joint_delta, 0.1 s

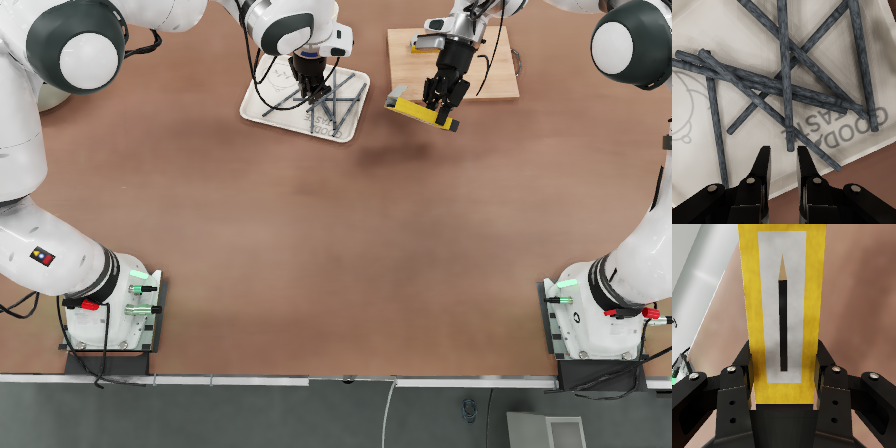R joints 19 44 4 -91 34 84 -97, 384 -187 112, -82 29 -49, 57 44 -70, 45. L joints -29 34 -16 -104 15 132 -5, 471 110 77, -3 8 -100, -74 -68 -3, 22. Camera -222 21 1028, 35 2 -94, 2 -100 -1

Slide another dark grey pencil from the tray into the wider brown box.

R500500500500500500500460 L508510499484483537481501
